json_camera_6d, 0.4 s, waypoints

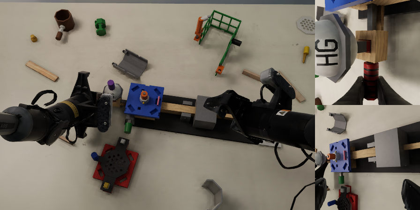R 141 18 604, -52 -13 84, 71 49 51, 90. L -159 -17 751, 29 -27 92, -11 94 31, 16. Camera 705, 1 -44 -90
{"right": {"position": [0.141, 0.018, 0.604], "rotation": [0.478, -0.862, 0.169, 0.705, 0.492, 0.511], "gripper": 0.090}, "left": {"position": [-0.159, -0.017, 0.751], "rotation": [0.951, 0.193, -0.242, -0.113, 0.944, 0.309], "gripper": 0.016}}

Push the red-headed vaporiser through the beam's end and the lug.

{"right": {"position": [0.141, 0.018, 0.604], "rotation": [0.479, -0.862, 0.168, 0.706, 0.492, 0.510], "gripper": 0.090}, "left": {"position": [-0.154, -0.016, 0.752], "rotation": [0.947, 0.199, -0.251, -0.117, 0.945, 0.305], "gripper": 0.014}}
